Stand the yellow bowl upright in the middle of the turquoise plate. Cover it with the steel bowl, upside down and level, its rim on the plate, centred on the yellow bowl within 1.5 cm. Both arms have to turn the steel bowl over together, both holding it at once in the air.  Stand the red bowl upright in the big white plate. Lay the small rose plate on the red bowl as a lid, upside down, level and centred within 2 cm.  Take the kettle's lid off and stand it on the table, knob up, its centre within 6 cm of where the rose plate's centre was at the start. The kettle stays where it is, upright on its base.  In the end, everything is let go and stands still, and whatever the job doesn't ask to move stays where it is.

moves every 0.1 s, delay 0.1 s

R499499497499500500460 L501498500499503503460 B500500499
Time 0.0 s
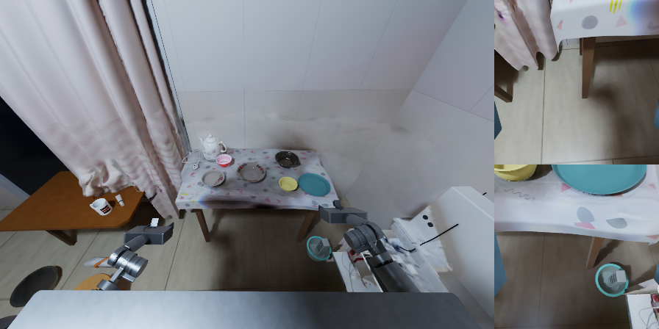C540 R601672371499567574600500501082e608634255 L401686354498568573600502500082e396637238 E500541

R498499493497499501460 L500494502498507506460
R496497486494498502463e523495501 L502489502496515511463
R495494480492497503482e530493502 L504485502495522517482
R495490472489496503500 L508479503494531522500
R493488467487496504500 L510476502492537525500
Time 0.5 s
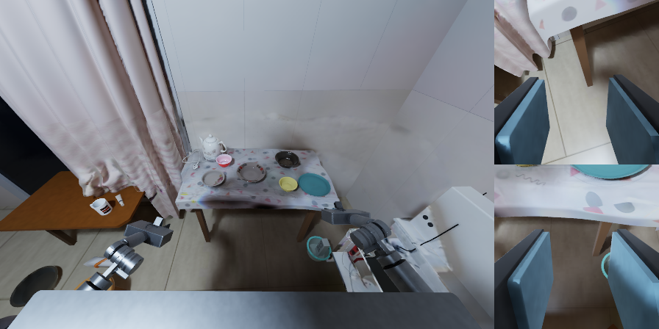C540 R599670363494574567600504504030e615632255 L405683353504575566593520471030e384633245 E500541

R489487464487496505500e525491506 L511471504494540525500
R489485462487496505500e529488507 L513469506494542523500
R490486461487496504500 L514468508495543521500
R488486461487496504500 L514468509497544520500
R488488461487496504500e511493508 L516469510498545517500
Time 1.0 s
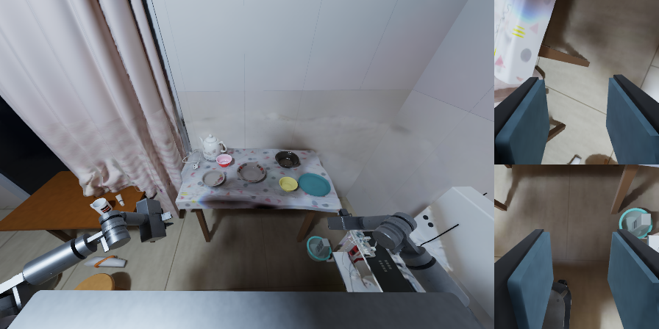C540 R593662343483588545599514509030e625628258 L414670352517587546529540413030e362615271 E500541

R488488462487496505500e510493508 L515470510499545515500
R487490461486495505500 L516472510500546512500
R486492461486496504500 L516476510501547510500e511474532
R485496462485496504500 L515480509502546508500e516485525
R484498464485495505500 L517483510502545505500
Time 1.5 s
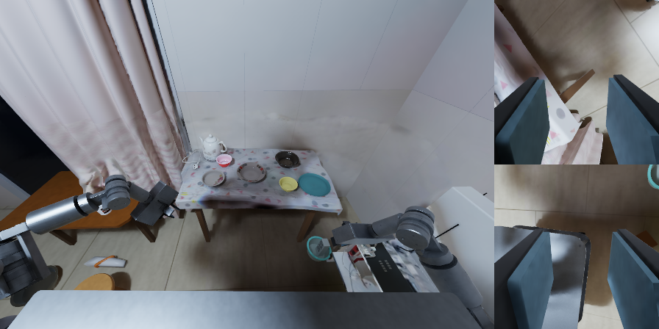C540 R586657321473595518596525511030e626626262 L423659355527593523441535428030e360595292 E500541

R486500471487496505500 L513488508502538504500
R489503477489497504500 L510491507503530502500e518497514
R493503485493498502500 L506494505502520501500e516505507
R496502491496499501500 L504496504501511500500
R498501495 L501497503501506501500
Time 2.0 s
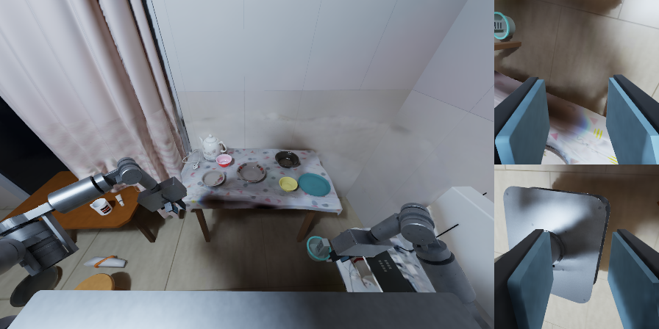C540 R580657309467594499594533510030e624627264 L429655356532594509410533471030e368592300 E500541

L499497503
L498497503
L498497503
L498497503
L498497503
L498497503
L498499501
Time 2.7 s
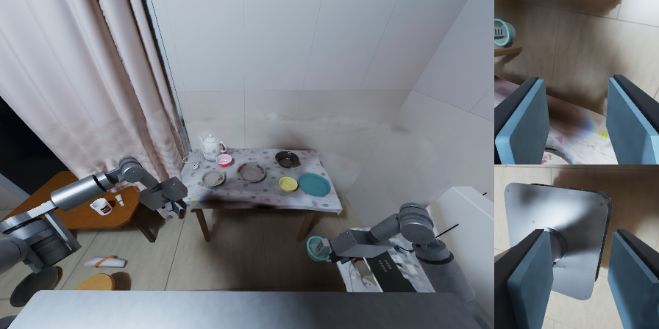C540 R580657308466594497594534510030e623627264 L430655357532595507409532476030e370591301 E500541

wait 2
R500508500e500507500 L500506501e499507499
R500515500e500514500 L500513501e499514499
R500517500e500517500 L500517500e499518499
R500517500e500518500 L499518500e499518499
R500518500e500518500 L500518500e499518499
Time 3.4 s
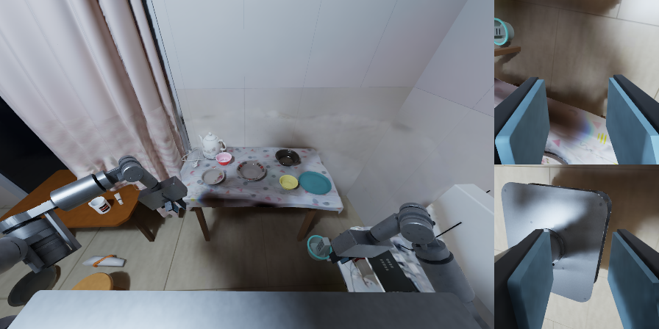C541 R580663305466594498594534508030e622632260 L430660356532595507408533478030e369596302 E500541

R500518500e500518500 L500517500e499518500
R500518500e500517500 L500517501e499517500
R500518500e500517500 L500518501e499518499
R499517499e501520503 L500517499e498519500
R500512500e501515503 L500511500e497513500
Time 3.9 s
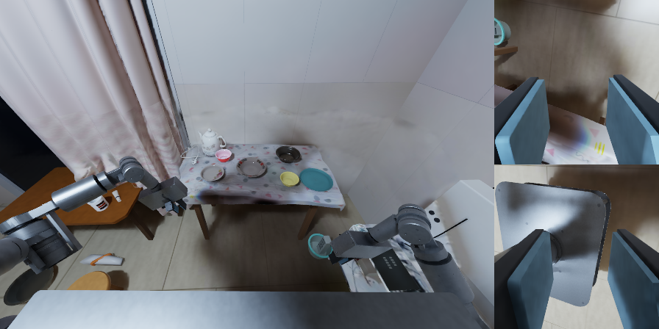C541 R577660305466594497594534509030e620629260 L427657356532595507408532477030e367593300 E500541

R500506500e500507501 L500506500e499506500
R500503500e500504501 L500503501e499503500
R500502500e501504502 L500503500e499504500
R500502500e501505502 L500502500e498504500
R500503500e501506503 L500502500e498504501
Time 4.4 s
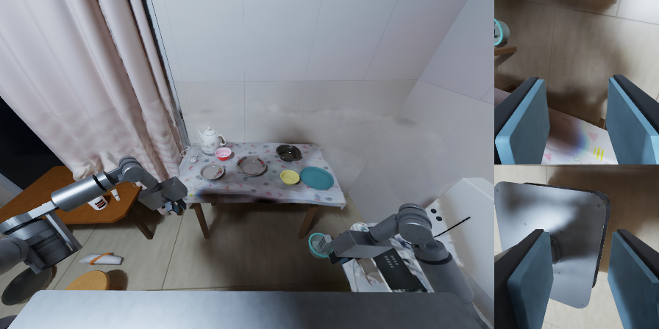C540 R579661306466594497594534509030e622630261 L429658357532595507408532477030e369594301 E500541

R500504501e500504501 L500504500e499504500
R500503500e500503501 L500502501e499503500
R500503500e501504501 L500502500e498503500
R500503500e501504502 L500503500e498503500
R500503499e501505502 L499503500e498504500
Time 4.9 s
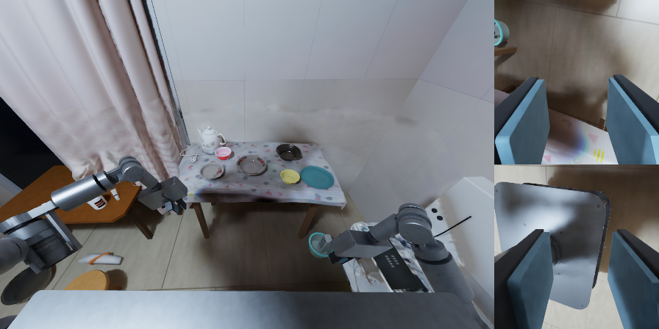C540 R579660306466594497594534509030e622630261 L430657357532595507408533477030e369594301 E500541

R500502499e501506503 L499502500e498504500
R500502500e501506504 L500502500e498504501
R500504502e500505502 L500503501e499504500
R500503500e500503500 L500503501e499503500
Re501503501 Le499502500
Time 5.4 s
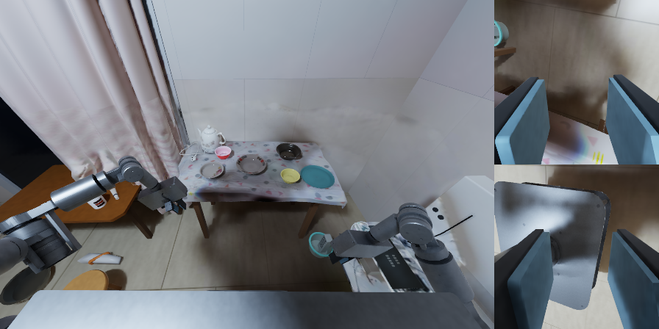C541 R576658303466594497594534510030e620627259 L426655353532595507408532477030e366591297 E500541

Re501502502 Le498501500
Re501502502 Le498501500
Re500502502 Le498501500
Re500502502 Le498501500
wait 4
B505500500
B510499500
B515499500
B518499500
B519498500
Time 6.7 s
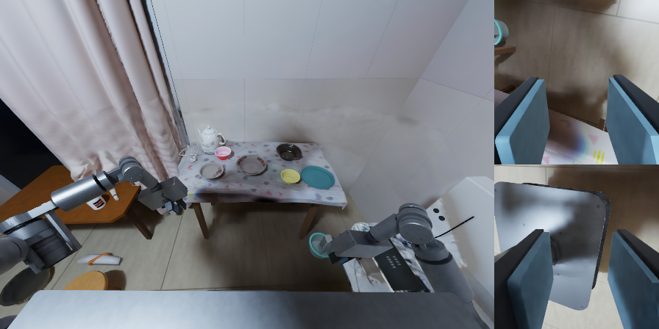C541 R576658304466594497594534510030e620627260 L426655353532595507408532476030e366591297 E500541

B519498500
B519498500
B519498500
B519498500
B519498500
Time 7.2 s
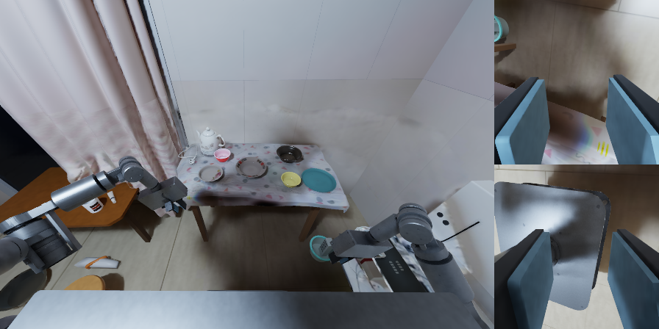C541 R579659307466594497594534509030e622629263 L430657358532595507408532477030e369593302 E500541

B519498500
B519498500
B519498500
B519498500
B518498500
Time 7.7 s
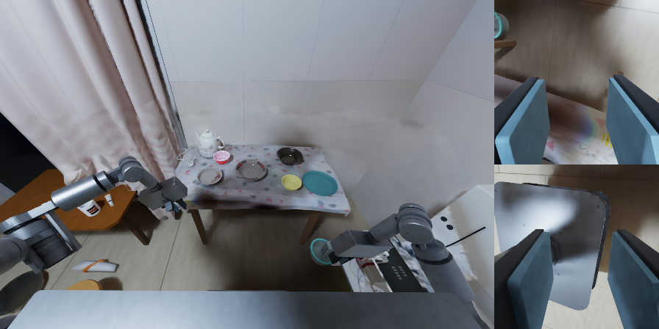C541 R580660308466594497593534511030e623630264 L429658356532595508409532476030e370594299 E500541

B518498500
B518498500
B519498500
B519498500
B519498500
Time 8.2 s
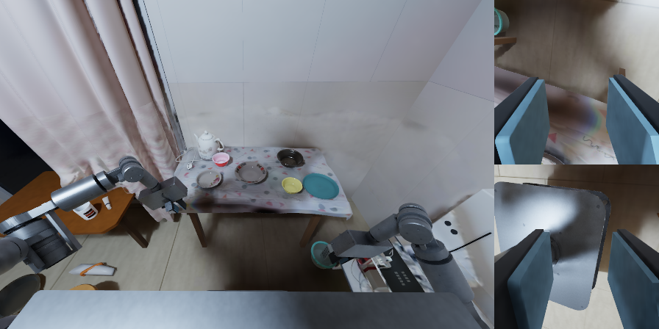C541 R575663308466594497594534509030e618632264 L425660359532595507408532477030e365596303 E500541

B519498500
B519498500
B519498500
B519498500
B519498500
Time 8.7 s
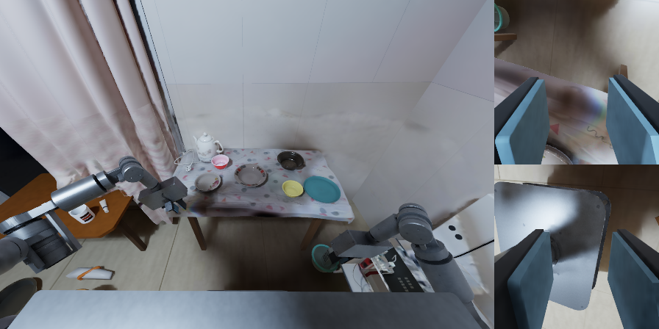C542 R579663304466594497594534509030e622632260 L430660355532595507408532477030e369596299 E500541

B519498500
B518498500
B518498500
B518498500
B519498500
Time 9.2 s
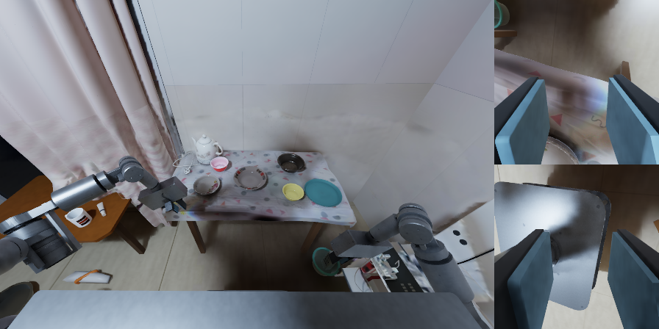C541 R579661307466594497594534509030e622630263 L429658358532595507408532477030e369595303 E500541

B519498500
B519498500
B519498500
B519498500
B519498500
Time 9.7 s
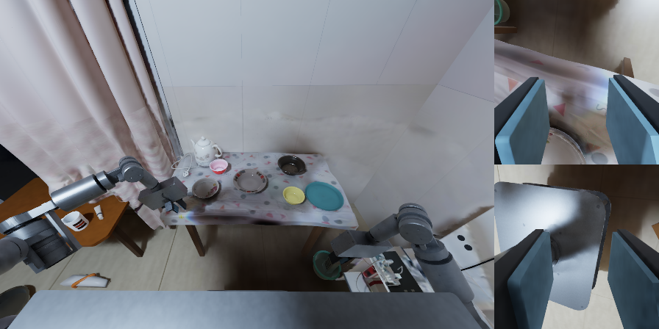C541 R579662305466594497594534509030e622631261 L429659356532595507408532477030e368595300 E500541

B519498500
B519498500
B519498500
B519498500
B519498500
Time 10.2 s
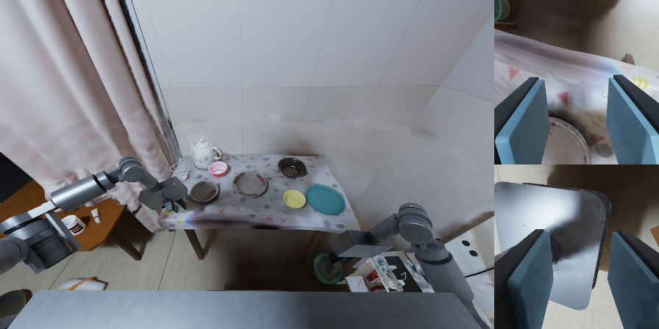C541 R579657304466594497594534509030e622626259 L430654355532595507408532477030e369591299 E500541

B518498500
B518498500
B518498500
B519498500
B519498500
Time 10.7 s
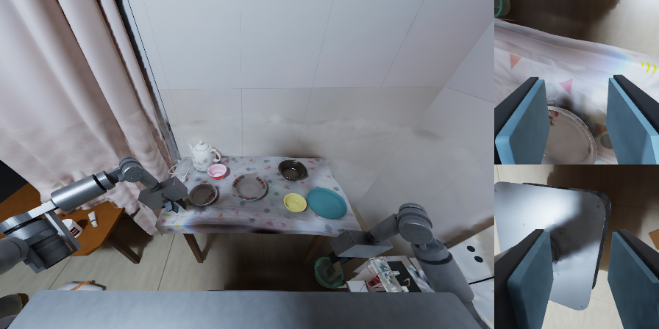C541 R579661306466594497594534509030e622631262 L429659357532595507408532477030e369595302 E500541

B519498500
B519498500
B519498500
B519498500
B519498500
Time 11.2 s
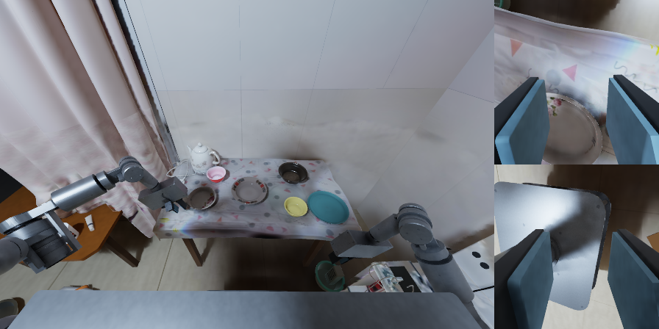C541 R575659308466594497594534509030e618629263 L425656358532595507408532477030e365593302 E500541

B519498500
B519498500
B519498500
B518498500
B518498500
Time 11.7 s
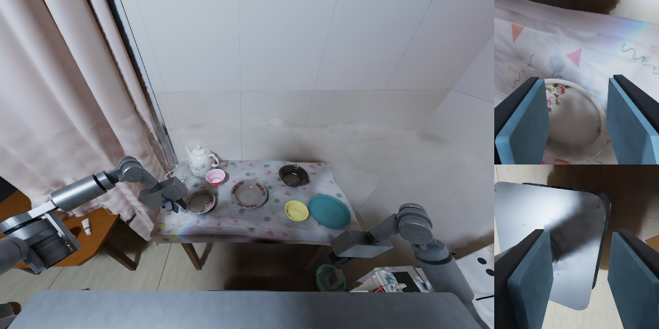C541 R577660305466594497594534509030e620629261 L427657356532595507408532477030e367593301 E500541

B518498500
B519498500
B519498500
B519498500
B519498500
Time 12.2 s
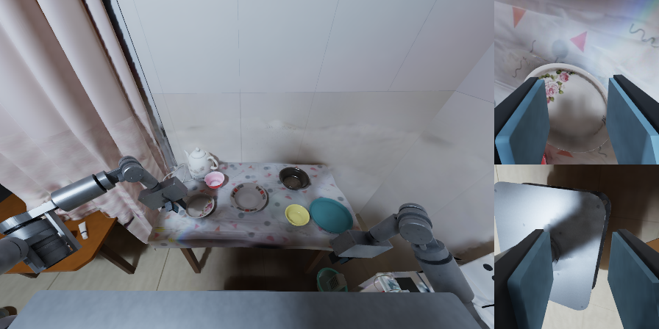C541 R581655305466594497594534509030e624625260 L432653356532595507408532478030e371589301 E500541

B519498500
B519498500
B519498500
B519498500
B519498500
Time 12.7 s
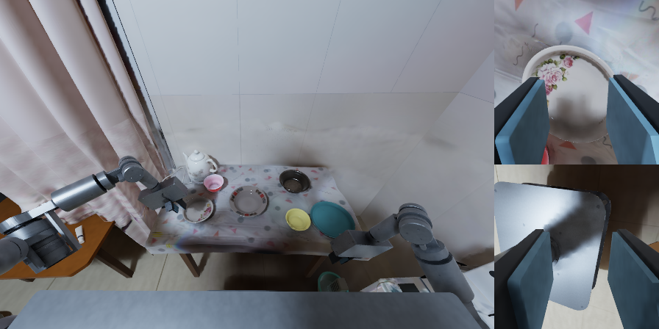C541 R581662305466594497594534509030e624632260 L431659356532595507408532477030e371596301 E500541

B519498500
B519498500
B518498500
B518498500
B518498500
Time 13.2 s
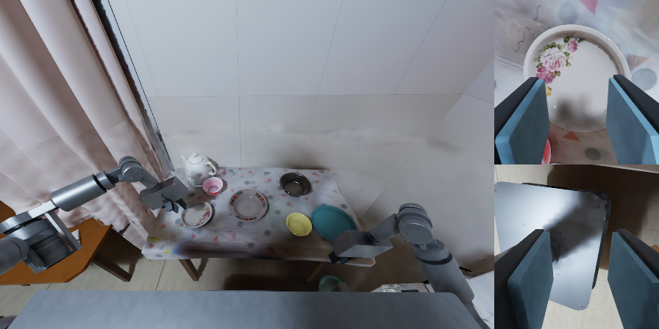C540 R575656304466594497594534509030e617626259 L425654356532595507408532478030e364590300 E500541

B519498500
B519498500
B519498500
B519498500
B519498500
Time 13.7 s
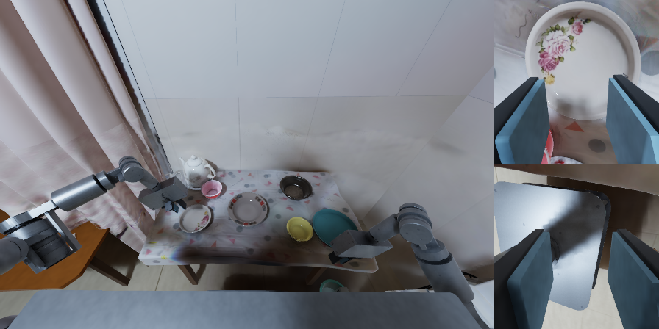C541 R579662309466594497594534509030e622631265 L429659360532595507408532477030e369595304 E500541

B519498500
B519498500
B519498500
B519498500
B518498500
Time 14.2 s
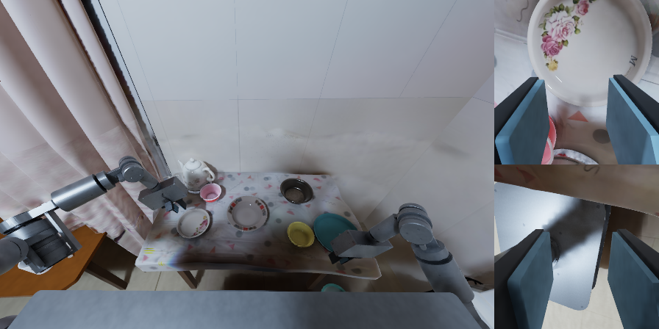C541 R577660305466594497594534510030e620629261 L427657355532595507408532476030e367594299 E500541

B518498500
B518498500
B519498500
B519498500
B519498500
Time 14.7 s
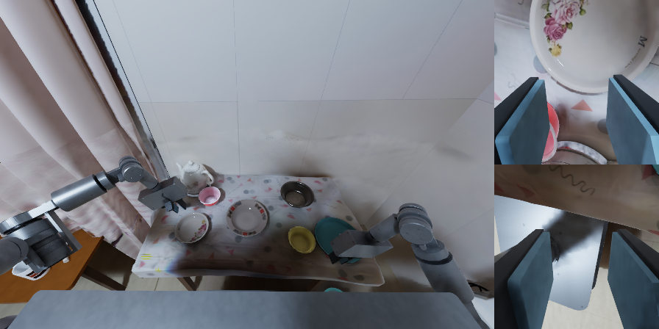C541 R581662303466594497594534509030e624632258 L431660354532595507408532478030e371596299 E500541

B519497500
B519497500
B519498500
B519498500
B519498500
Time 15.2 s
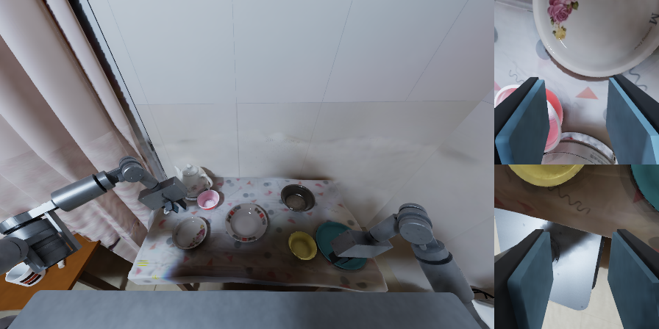C541 R577661301466594497594534510030e620631257 L427659351532595507408532477030e367595295 E500541

B519498500
B519498500
B519498500
B519498500
B519498500
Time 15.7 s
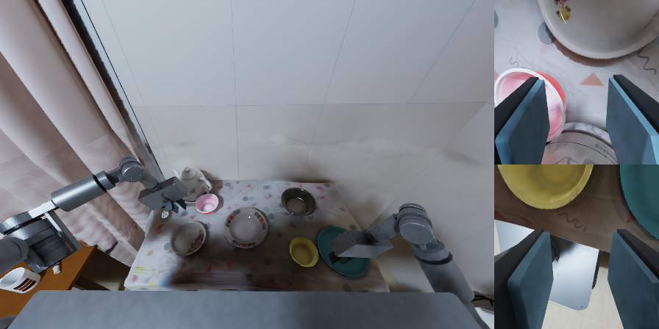C542 R577661306466594497594534509030e620631261 L428658357532595507408532478030e367595302 E500541

B518498500
B518498500
B518498500
B519498500
B519498500
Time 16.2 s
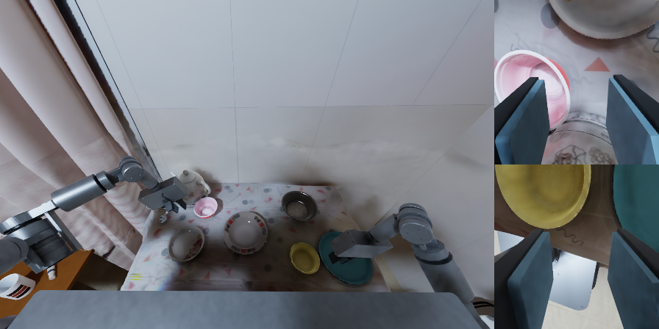C541 R577659303466594497594534509030e619628258 L427656354532595507408532478030e366592299 E500541

B519498500
B519498500
B519498500
B514498500
B509499500
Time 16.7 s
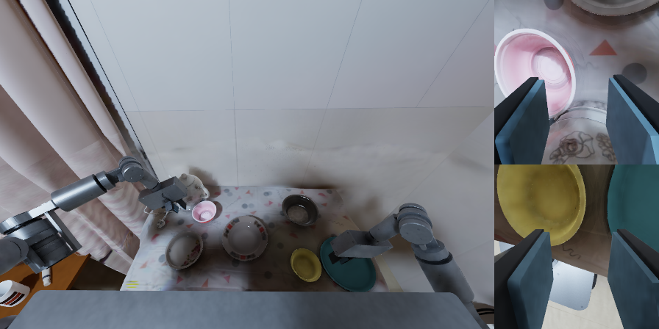C541 R578660305466594497594534509030e621629260 L429657356532595507408532478030e368593301 E500541

hold
hold
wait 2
R499505501 L501505501
R497510502 L503509503
R494521504 L507521506
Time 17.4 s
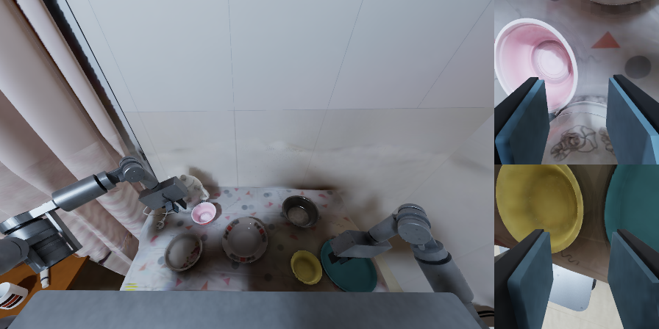C541 R576663304466594498594534508030e618631258 L427660357532595507408533478030e367596301 E500541

R491531505 L510530509500499499500e521520499
R490532503 L511531508e522521498
R491530503 L511530507
R491527500 L510527504
R491525498 L509526502
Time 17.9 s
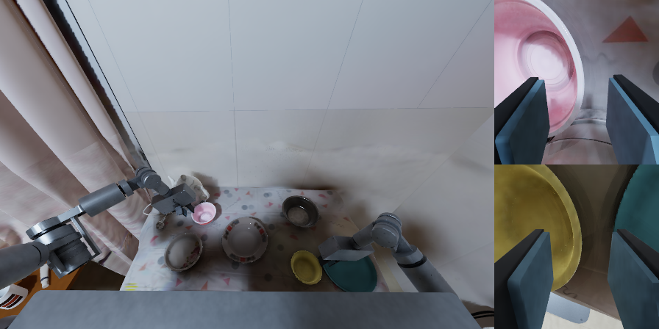C541 R571678307466594498594534508030e616633254 L432674361533594508409533477030e376603301 E500541

R493519498 L507520500
R496513498e505499499 L505513500
R498507499499499500495e508497502 L502507500500500500495
R501502499499499500495 L501502500500500500495
R500500500500500500493 L500500500500500500493
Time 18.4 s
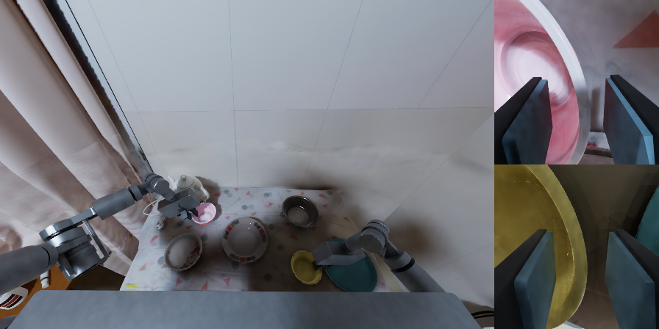C541 R568685306466594497594534509026e616634252 L434682362532594507409533477026e381605301 E500541

R500500500500500500493 L500500500500500500493e502504498
R500500500500500500493 L500500500500500500493e503504498
R501501500500500500493 L501500500500500500493
R500501500500500500493 L500501500500500500493
R500500500500500500495 L500501500500500500495
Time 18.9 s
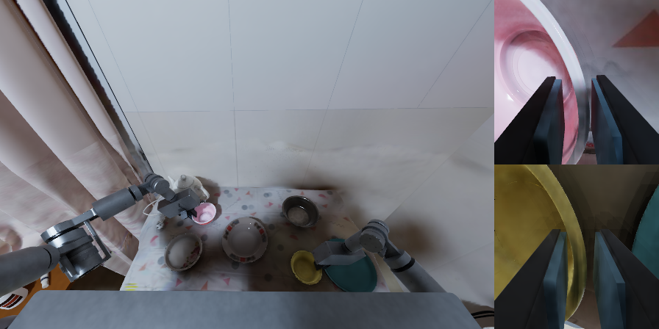C541 R568685306466594496594534509011e616634253 L434682362532594508409533477012e381606301 E500541

R500500500500500500495 L500500500500500500495
R500500500500500500495 L501500500500500500495
R500500500500500500495 L501500500500500500495
R500500500500500500495 L500500500500500500495
R500501500500501500506 L500500500500500500495
